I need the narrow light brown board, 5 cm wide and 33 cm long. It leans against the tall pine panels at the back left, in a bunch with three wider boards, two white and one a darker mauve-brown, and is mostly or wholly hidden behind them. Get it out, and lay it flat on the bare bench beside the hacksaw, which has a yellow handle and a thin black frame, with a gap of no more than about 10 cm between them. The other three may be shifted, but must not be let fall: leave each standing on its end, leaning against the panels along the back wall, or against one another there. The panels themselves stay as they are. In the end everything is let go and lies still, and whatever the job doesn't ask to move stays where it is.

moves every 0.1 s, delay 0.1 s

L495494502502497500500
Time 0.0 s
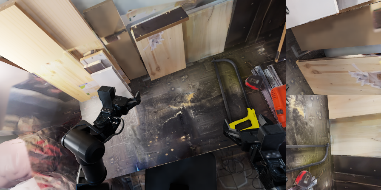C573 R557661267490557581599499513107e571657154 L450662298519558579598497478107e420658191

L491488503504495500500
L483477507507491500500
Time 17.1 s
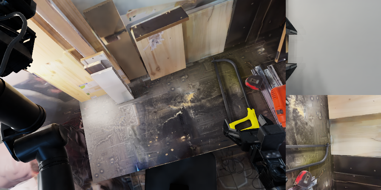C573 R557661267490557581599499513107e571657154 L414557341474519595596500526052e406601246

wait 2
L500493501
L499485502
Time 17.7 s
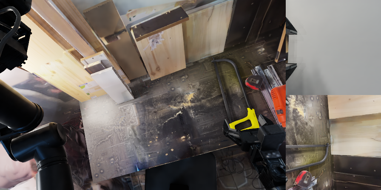C573 R557661267490557581599499513107e571657154 L414552342474519595596500527052e406596247

Re512497500 L503471499e494470499
Re515496500 L510480490500503500490
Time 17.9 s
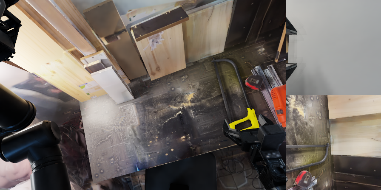C573 R556661267488557581599500514107e573656154 L415545341475519595597499526052e406591247

R505501500 L522487483499506500490
L516491489500504500490
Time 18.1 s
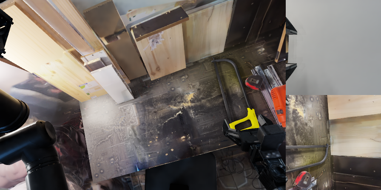C573 R557661267489557581599499514107e574656154 L419543338478520596597500522052e407588248

L517497490501504500490e491499495
Re517495499 L524504485500505500490e488503493
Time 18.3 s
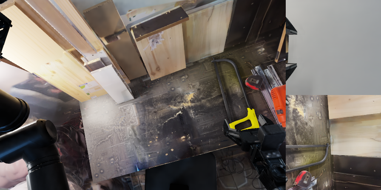C573 R557661267489557581599500514107e575656154 L423542336482519596598498519052e406588247

Re520494500 L528510484499505502490
R505502500 L529514487499506501490
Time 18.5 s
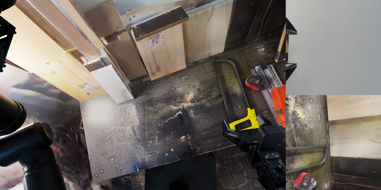C573 R557661267490557581599499513107e577655154 L428542332484519597599500516052e405589247

L530516488499506500490e492510495
L530517488500506500490e489509493
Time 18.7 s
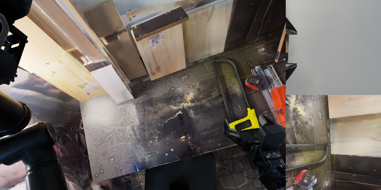C573 R557662267490557581599499513107e578655154 L435545329490520598599499511052e404591246

Re519493500 L527519489500505502490
Re522491500 L529521490499506501490
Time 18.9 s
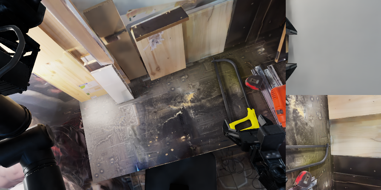C573 R556661267489557581599500513107e580654154 L440548327493519598600500508052e403593245

R504502500 L530520491499505500490
L530520491499505500490e493506495
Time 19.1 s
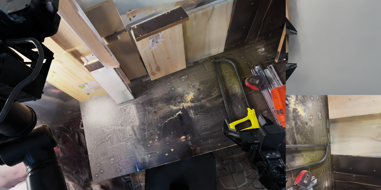C573 R557661267490557581599499513107e583653154 L445551325496519598600500504052e403595245

L530522491499506500490e490504493
Re519491501 L527522492499504502490
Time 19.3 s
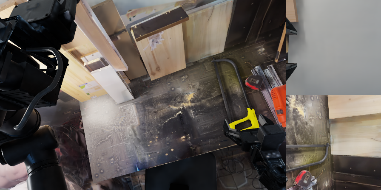C573 R557662267489557581599499513107e584652154 L451555323500519598600499500052e402597244

R496498504503501500500e520490498 L529523493499505501490
R493499507505502499500 L530523493499505500490e500508498
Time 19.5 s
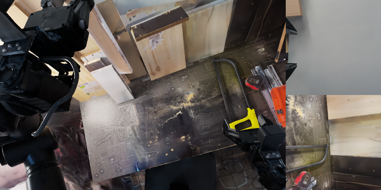C573 R557661268491555583599498512107e586651153 L457558321503519598600500497052e402598244

R480498510509503500500 L529523493499505500490e498506497
R474497514512505501500 L528523493499504501490
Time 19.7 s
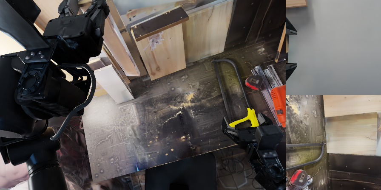C573 R556659271495549587600496508107e587651152 L463562320506520598600500494052e402600244

R468499512512504502500 L528524494499504501490
R467500511511504501500 L530525495499505500490
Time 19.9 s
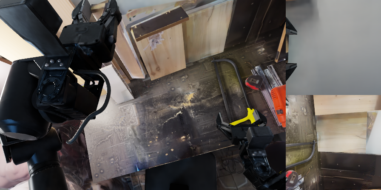C573 R550658274498540592600495504107e585651152 L468566318508520598600500491052e403602244

R468500511511504501500 L530524495499504500490e504508500
R468498512512504502500 L529524495499504500490e504506500
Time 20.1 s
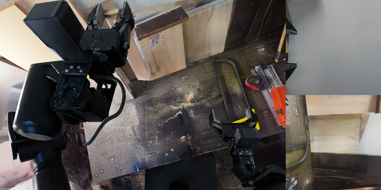C573 R545657277502531595600494500107e583652153 L475571317511520597599499489052e405604244

R470498513512504502500 L528524495499504501490
R470499513511504502500 L528524496499504500490
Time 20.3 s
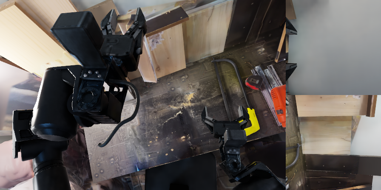C573 R539656280505522597600494496107e580654155 L480575316513520597599500486052e406606244

R472498514511505502500 L529526496499504500490
R473498514512505502500 L528527496499504500490
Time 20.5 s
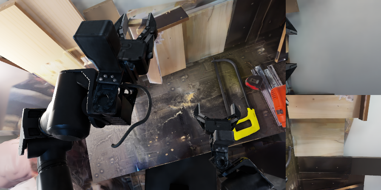C573 R534655283508513599600494492107e576656158 L485579316516520597599500484052e408608245

R474498515512505501500 L529527497499504500490
R474499516511506501500 L529527497499503500490
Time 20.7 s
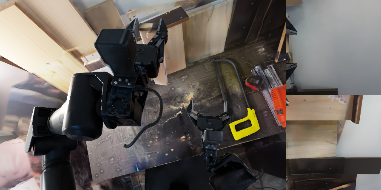C573 R529654286512504599599494488107e572658162 L491584315518519596598500482052e411611245

R475497517511505502500e486507533 L528527498498503501490e512510502
R477497518511505502500e489505537 L527527498498503501490e512510501
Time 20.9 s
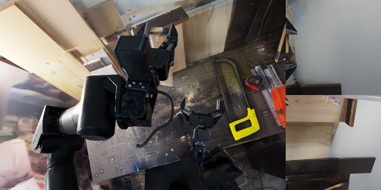C573 R523653289516495599599495484107e568660168 L497589315520520596598500479052e414614246

R480496520511505501500 L526526500499503500490
R480496521510505502500 L527527500499503500490
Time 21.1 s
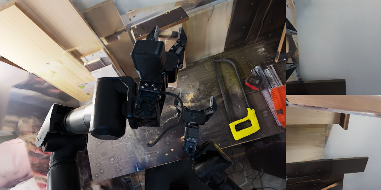C573 R519651293518486597598496481107e564661174 L502592315522520596597500478052e417616246

R490499513505503502500e497499529 L516520500
R495499514504503502500e504497530 L514517500
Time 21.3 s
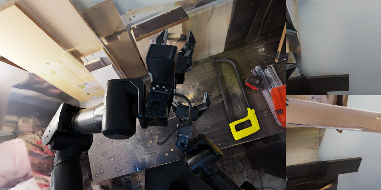C573 R515651296521482596598498479107e562661180 L506597314523521595597501476052e419617246

R497497516506503501500 L515516501
R496498517505503501500 L517520500499502500490
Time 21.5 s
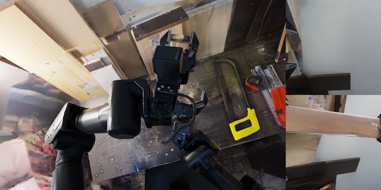C573 R513649299521477595597498477107e561661185 L508599315523520595597500477052e421619246

R500501510502502502500 L510513500
R504501508500502502500e510495521 L506510501
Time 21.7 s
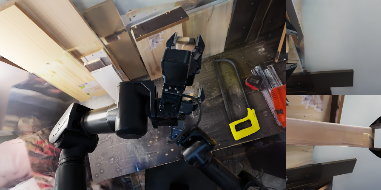C573 R512648302522475594597498477107e560660188 L511602315524520595597501475052e422620245

R506502509500502502500e513494523 L507510501
R506498510 L508511501
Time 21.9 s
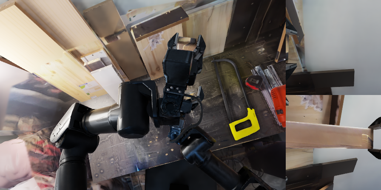C573 R512648303522475594597498477107e561659192 L512603315524520595597500476052e423621245

R507501508 L507510501
R507503506500502502500 L505508501
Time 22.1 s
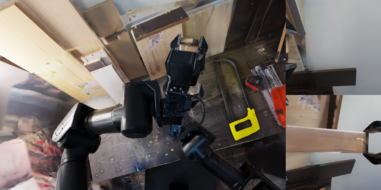C573 R512647305522474594597498477107e562659194 L513604316524520595597501475052e424621245

R507503506500503502500e508494516 L505508500
R507503506500503502500e510493518 L505507500
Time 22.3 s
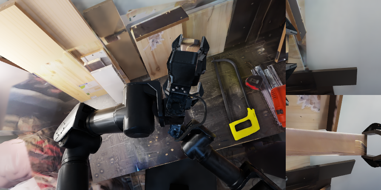C573 R512648306524474594597499475107e563658196 L514605316524520595597501476052e424622245

R506500507 L505507500
R508502506 L504506500
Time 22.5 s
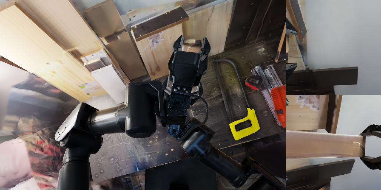C573 R511647307523472593597499476107e563657199 L515606316524520595597500475052e425622245

R508504503 L502505500
R508505501499502502500e506498505 L501503500
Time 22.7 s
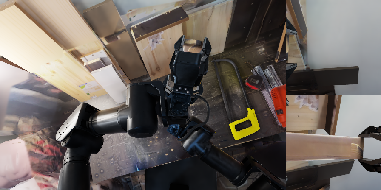C573 R511646307523472593597498476107e564657200 L515607316524520595597500475052e425622245

R508505501499502502500e506498504 L500502500
R508505501 L500502500
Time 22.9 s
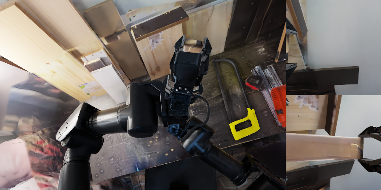C573 R512647307523473593597499475107e564657200 L515607316524520595597500475052e425622245

R506504501 L500502500
R504503500
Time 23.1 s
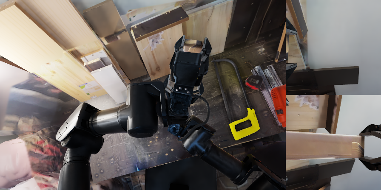C573 R513647308524473593597500475107e564657200 L515607316524520595597500475052e425623245

R503502500
hold
